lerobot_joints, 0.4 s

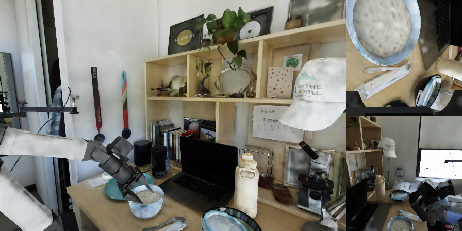R joints -1 64 43 -30 9 -81, 297 -72 148, 63 -16 -76, 74 -17 65, 47. Camera 9 -559 517, 65 75 -13, 76 -65 -1
{"j1.pos": -0.6, "j2.pos": 63.8, "j3.pos": 43.5, "j4.pos": -30.3, "j5.pos": 8.7, "j6.pos": -80.6, "grip.pos": 63}

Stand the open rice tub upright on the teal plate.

{"j1.pos": 18.3, "j2.pos": 52.6, "j3.pos": 38.4, "j4.pos": -42.7, "j5.pos": 7.5, "j6.pos": -79.2, "grip.pos": 62}
